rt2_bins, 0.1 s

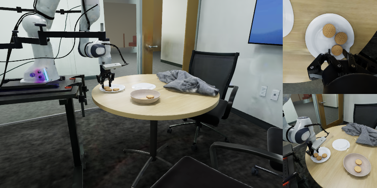R 375 39 21, 0 -1 -100, -89 -46 1, 56. Camera 326 -1248 415, 22 91 -34, 97 -24 0

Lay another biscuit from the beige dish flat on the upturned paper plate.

0 128 125 137 128 128 127 92
